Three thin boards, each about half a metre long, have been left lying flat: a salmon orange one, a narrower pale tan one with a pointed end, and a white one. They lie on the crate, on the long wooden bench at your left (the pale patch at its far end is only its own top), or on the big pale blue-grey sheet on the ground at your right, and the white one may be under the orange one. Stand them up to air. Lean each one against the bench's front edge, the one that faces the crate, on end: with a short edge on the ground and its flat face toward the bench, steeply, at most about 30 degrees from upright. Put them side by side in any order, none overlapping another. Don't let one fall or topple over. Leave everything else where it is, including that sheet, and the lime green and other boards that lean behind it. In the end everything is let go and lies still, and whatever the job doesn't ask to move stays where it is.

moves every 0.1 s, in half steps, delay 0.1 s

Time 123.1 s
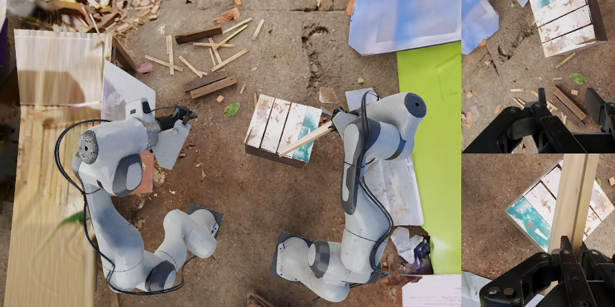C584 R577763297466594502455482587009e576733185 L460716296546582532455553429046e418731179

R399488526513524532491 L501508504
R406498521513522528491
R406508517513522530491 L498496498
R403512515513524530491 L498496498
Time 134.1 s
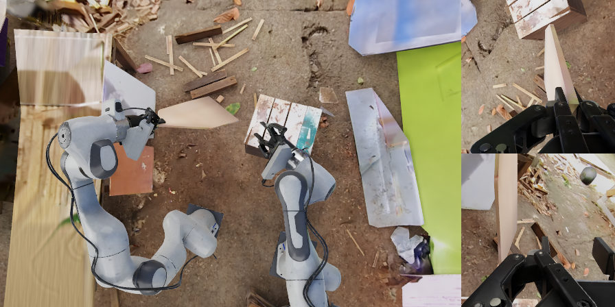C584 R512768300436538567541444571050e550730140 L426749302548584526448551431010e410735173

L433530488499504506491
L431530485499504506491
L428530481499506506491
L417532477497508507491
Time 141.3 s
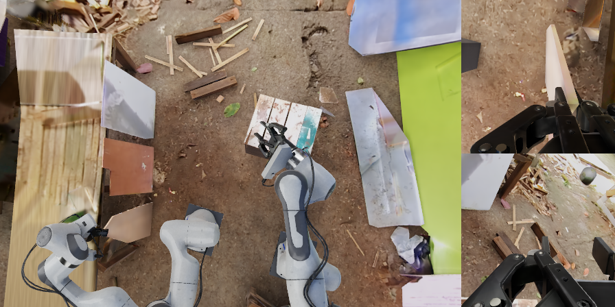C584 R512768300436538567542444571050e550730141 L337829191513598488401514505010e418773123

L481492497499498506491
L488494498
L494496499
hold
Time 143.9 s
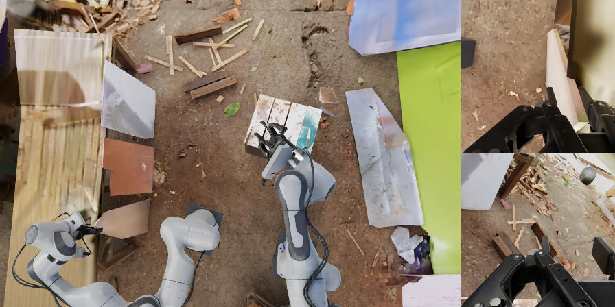C584 R512768300436538567542444571050e550730141 L325836191520597488402520504029e406773128

L503500495
L504500497
hold
hold
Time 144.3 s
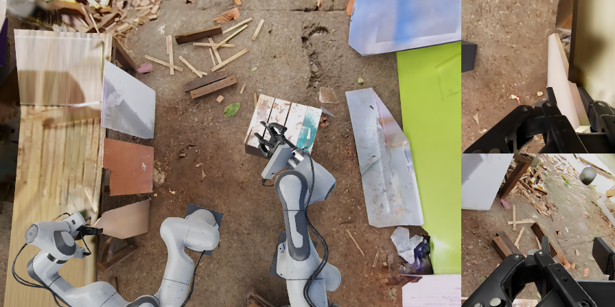C584 R512768300436538567542444571050e550730141 L326836191520597487402521504029e406772128

L494468503
L489436506
L488404502
L490382502
L517380479
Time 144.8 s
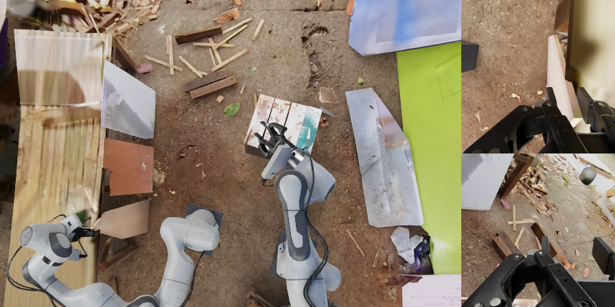C584 R512768300436538567541444571050e550730141 L324829190520597487402521504029e407771129

L543386455
L542422461
L530456473
L517484491
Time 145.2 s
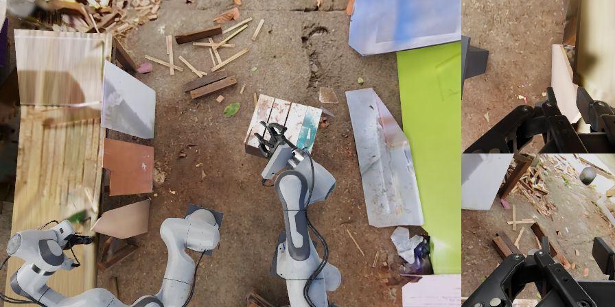C584 R512768300436538567541444571050e550730141 L328814184520597486402520504029e410766130

L511498504
L510498511
L510498511
L507500509
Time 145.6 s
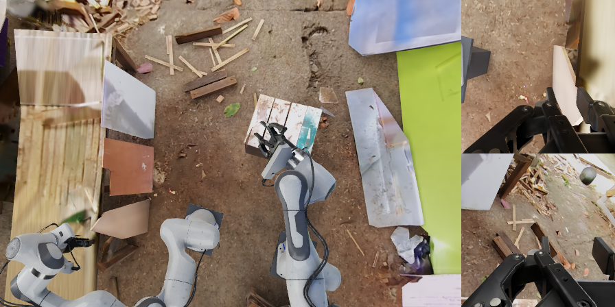C584 R512768300436538567541444571050e550730141 L329813183520597487402521504029e412766129

L505500505
L503498504
hold
hold
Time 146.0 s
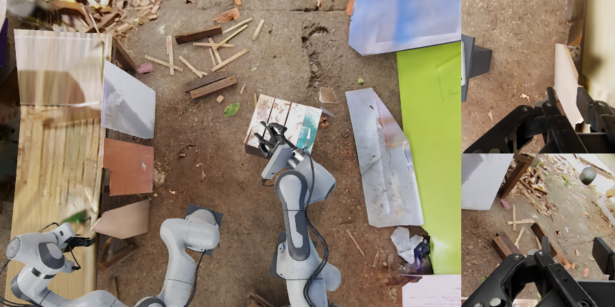C584 R512768300436538567541444571050e550730141 L329813184521597487402521504029e412766130

hold
hold
hold
hold
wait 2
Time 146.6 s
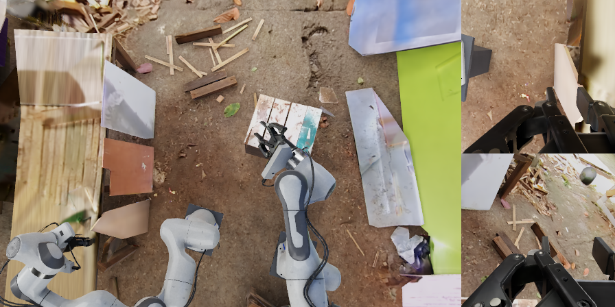C584 R512768300436538567541444571050e550730141 L329813184520597487402521504029e412766130

hold
hold
hold
hold
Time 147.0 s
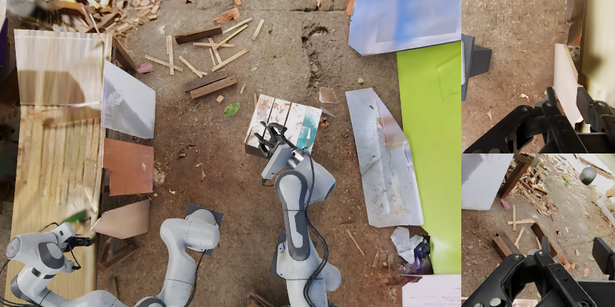C584 R512768300436538567541444571050e550730141 L329813184520597487402521504029e412766130

hold
hold
hold
hold
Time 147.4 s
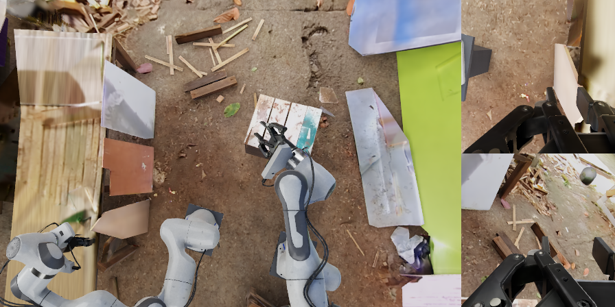C584 R512768300436538567541444571050e550730141 L329813184520597487402521504029e412766129

done
